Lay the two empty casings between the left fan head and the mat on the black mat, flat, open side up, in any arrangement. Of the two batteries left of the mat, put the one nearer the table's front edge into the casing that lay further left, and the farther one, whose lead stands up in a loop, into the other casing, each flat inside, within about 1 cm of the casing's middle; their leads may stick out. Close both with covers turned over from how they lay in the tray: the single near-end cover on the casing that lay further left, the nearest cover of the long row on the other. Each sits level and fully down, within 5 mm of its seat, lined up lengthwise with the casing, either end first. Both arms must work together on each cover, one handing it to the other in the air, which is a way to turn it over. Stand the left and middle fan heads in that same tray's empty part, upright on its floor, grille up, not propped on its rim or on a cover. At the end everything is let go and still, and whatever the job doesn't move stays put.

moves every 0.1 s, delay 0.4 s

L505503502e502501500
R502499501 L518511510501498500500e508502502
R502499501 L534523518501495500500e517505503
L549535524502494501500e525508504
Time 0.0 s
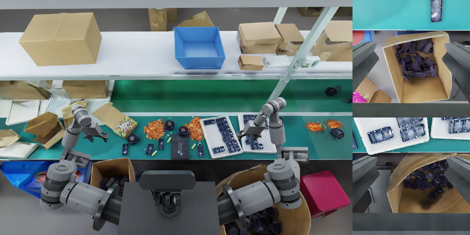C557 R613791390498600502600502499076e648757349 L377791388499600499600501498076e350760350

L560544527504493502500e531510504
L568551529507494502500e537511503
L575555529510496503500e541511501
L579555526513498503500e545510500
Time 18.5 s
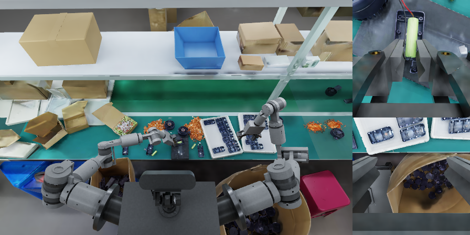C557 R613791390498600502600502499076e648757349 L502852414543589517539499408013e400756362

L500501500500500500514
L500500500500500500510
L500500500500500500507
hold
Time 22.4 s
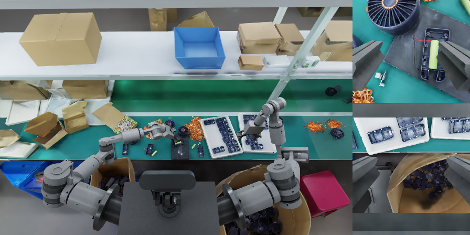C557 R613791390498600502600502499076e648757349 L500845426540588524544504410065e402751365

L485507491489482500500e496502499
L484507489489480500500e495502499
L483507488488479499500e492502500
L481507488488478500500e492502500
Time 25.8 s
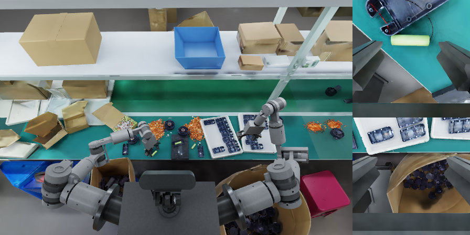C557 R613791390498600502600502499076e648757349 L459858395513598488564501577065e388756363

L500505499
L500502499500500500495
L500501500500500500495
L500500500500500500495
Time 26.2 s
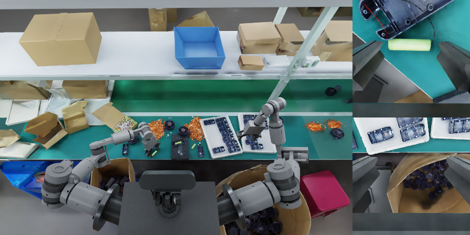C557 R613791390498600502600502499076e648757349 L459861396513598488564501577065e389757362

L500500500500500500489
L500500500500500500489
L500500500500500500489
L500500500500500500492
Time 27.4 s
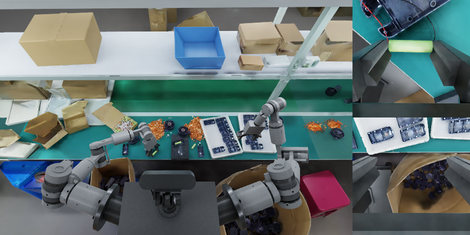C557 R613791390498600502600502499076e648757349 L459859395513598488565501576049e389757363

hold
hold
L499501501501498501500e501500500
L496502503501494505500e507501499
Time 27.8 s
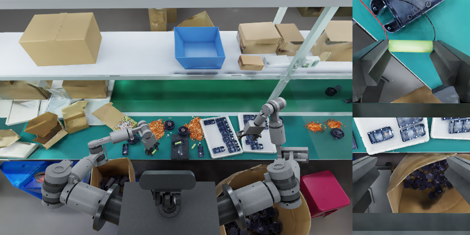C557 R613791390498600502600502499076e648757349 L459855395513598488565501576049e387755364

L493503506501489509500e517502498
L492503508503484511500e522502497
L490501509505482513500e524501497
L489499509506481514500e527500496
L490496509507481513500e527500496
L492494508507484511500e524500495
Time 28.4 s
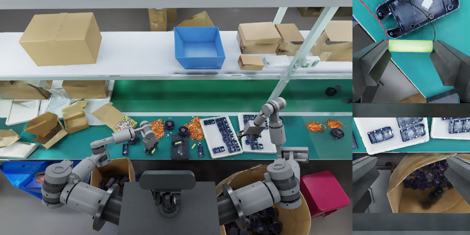C557 R613791390498600502600502499076e648757349 L457856397505600491553505585049e392756363

L494494507506487509500e519499496
L497496504504492505500e512499498
L500498501502498501500e503500499
hold
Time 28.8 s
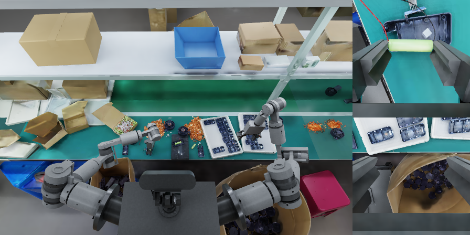C557 R613791390498600502600502499076e648757349 L452855401486599499525504597049e401756362

hold
hold
hold
L500505501500499500500
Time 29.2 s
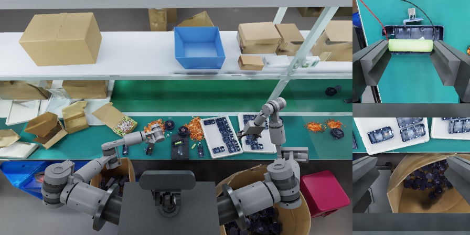C557 R613791390498600502600502499076e648757349 L451853403480598503515500599049e406756361

L500511502500498500500
L500510502
L501508500
L500506500
L500505500
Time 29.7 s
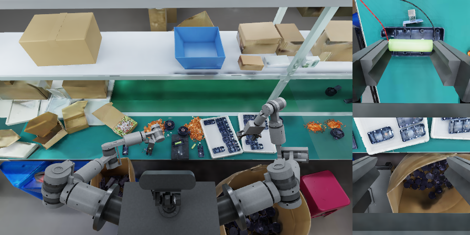C557 R613791390498600502600502499076e648757349 L450855403479598502514500599049e406756360

L500504500
L500503499
L500501500500500500514
L501500500500500500508
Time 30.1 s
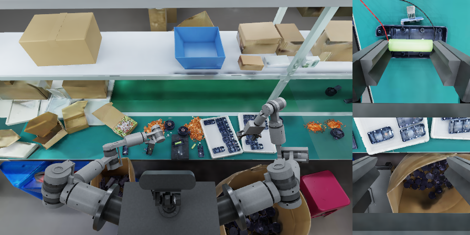C557 R613791390498600502600502499076e648757349 L450858403479598502512500599049e408757360

L501500500500500500506
hold
hold
hold
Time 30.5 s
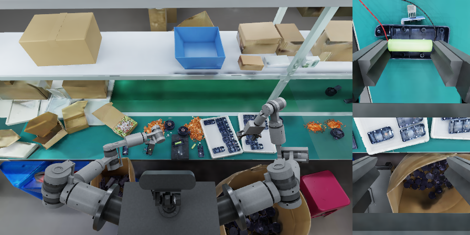C557 R613791390498600502600502499076e648757349 L450859403479598502512500599055e408757359

L500485500
L500470500
L496464496502508501495
L492462491503516502495
L494479493502510502495
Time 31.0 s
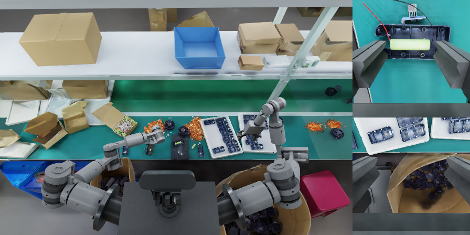C557 R613791390498600502600502499076e648757349 L451858403479598502513501599058e408757360

L497496499e498503497
hold
hold
hold
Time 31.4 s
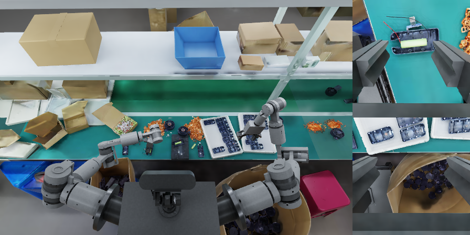C557 R613791390498600502600502499076e648757349 L449844401479597507526498597053e401756362

hold
L500501500500501500500e499501499
L499503501500505500500e496503498
L498506502501510499500e492507495
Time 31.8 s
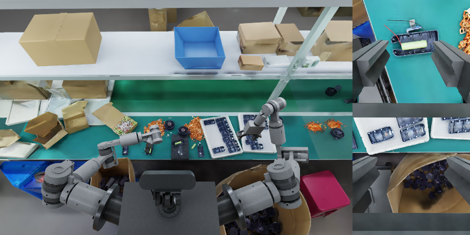C557 R613791390498600502600502499076e648757349 L449843401478597508527498596053e400757361

L497509503502515499500e488510492
L496511503502519500500e487512490
L496512502502521501500e485513488
L496513502503524501500e482515486
L497512501504526501500e479515484
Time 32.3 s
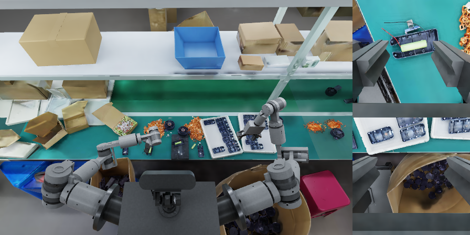C557 R613791390498600502600502499076e648757349 L448845401480597512538497593053e398759360

L497510500505527502500e478515482
L498508499505528502500e478515481
L498506497505528503500e477514480
L499504496506527504500e478513480
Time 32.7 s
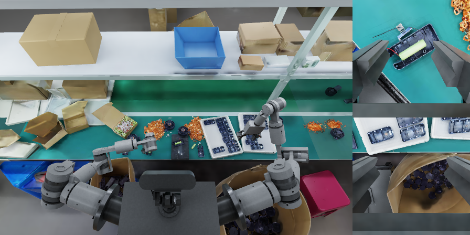C557 R613791390498600502600502499076e648757349 L447850403485596522568494573053e391764355

L500502495506526504500e479511480
L500500494506524504500e480509481
L501499494505522503500e481508483
L501498494505519503500e484506485
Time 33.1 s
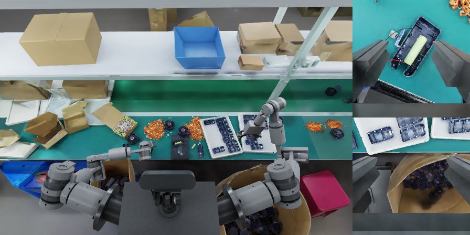C557 R613791390498600502600502499076e648757349 L447852403493594534593493537053e382770347

L501497495505515503500e488505487
L500498496503511503500e492503491
L500499497502506501500e495502495
Le498501498
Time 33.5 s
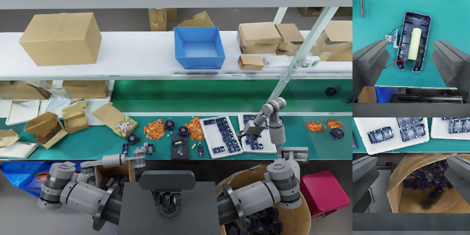C557 R613791390498600502600502499076e648757349 L447852400503590543600497501053e374774340

hold
hold
hold
hold
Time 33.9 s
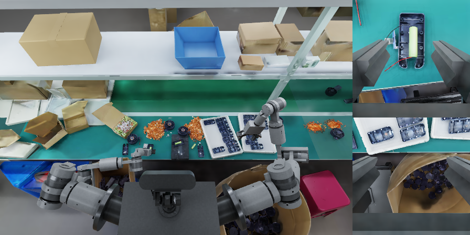C557 R613791390498600502600502499076e648757349 L448851399506588546599500487053e370775336

L500506500
L500512501
L500514500
L500513500
L500513500
L500511499
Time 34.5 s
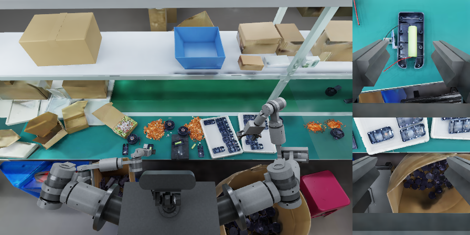C557 R613791390498600502600502499076e648757349 L448853399507588546599500486053e370775335

L500507499
L500505500
L500502500500500500495
L500500500500500500495
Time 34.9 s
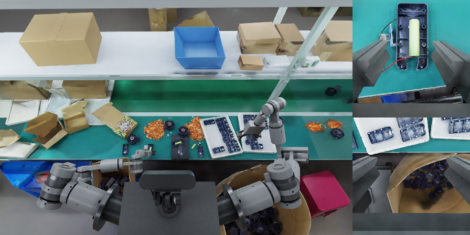C557 R613791390498600502600502499076e648757349 L447858399507588546599500486053e370776334

L500500500500500500489
L501500500500500500489
L501500500500500500489
L500500500500500500489
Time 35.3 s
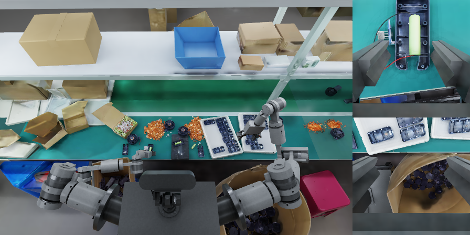C557 R613791390498600502600502499076e648757349 L447860399506588546599500486050e371776334

L500501500500500500495
L500501500500500500495
L500485500500500500495
L500470499500500500505
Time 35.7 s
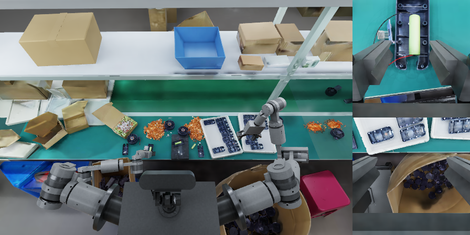C557 R613791390498600502600502499076e648757349 L448860399506588546599500486046e371776334

L518463499500509500505
L534461499500517500500
L540460499500518500500
L540460499500518500500
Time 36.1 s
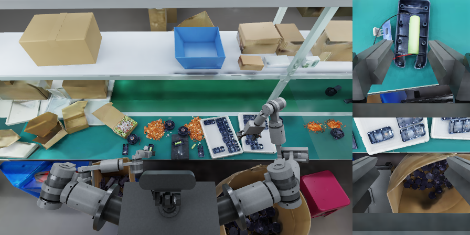C557 R613791390498600502600502499076e648757349 L448856399507588546599500486043e371776335

L523477500500510499500
L505494501
hold
hold
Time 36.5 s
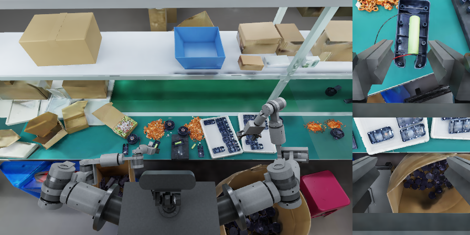C557 R613791390498600502600502499076e648757349 L461839398517589543593501463043e373772343

hold
hold
L502502500500502500500e501500501
L508506498499505501500e504499502
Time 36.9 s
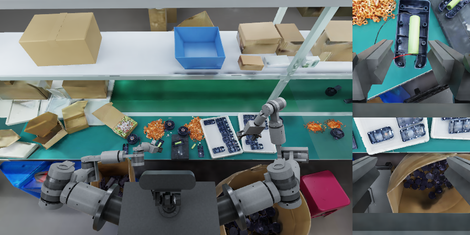C557 R613791390498600502600502499076e648757349 L466835398520588542591500458043e375770347

L515511496498510502500e508498504
L522514495498515502500e510497506
L526517494497517502500e512496507
L529517494497519502500e515495508
L532516494498521501500e515495509
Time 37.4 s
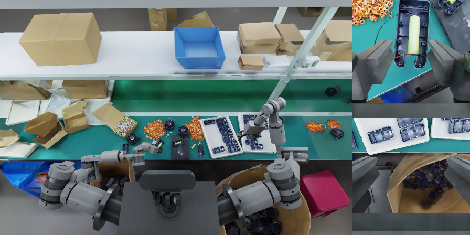C557 R613791390498600502600502499076e648757349 L467838398521589540588501453043e376769347

L533515495498521499500e515494509
L532513498499519498500e515494509
L531510499500518497500e515494508
L529506501501516497500e515494508
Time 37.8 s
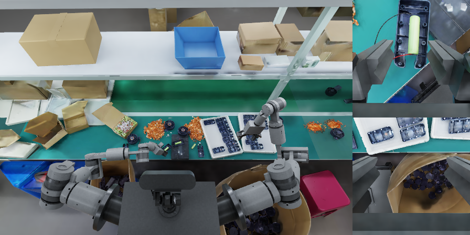C557 R613791390498600502600502499076e648757349 L479845395528591529571501429043e381768350

L526504503501513497505e514494507
L522502504501511497505e512495505
L516500504501508497500e508496504
L500500500500500500500
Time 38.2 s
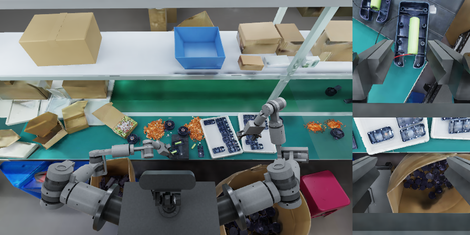C557 R613791390498600502600502499076e648757349 L492850394538591519546499411040e387765354

L500500500500500500500
L504500501
hold
hold
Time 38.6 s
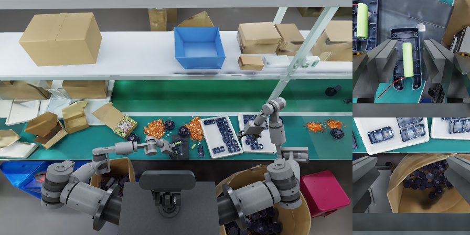C557 R613791390498600502600502499076e648757349 L500851395543589515534499406032e392763356

hold
L494501500500498500521
L488501499500497500521
L485501498500496500515
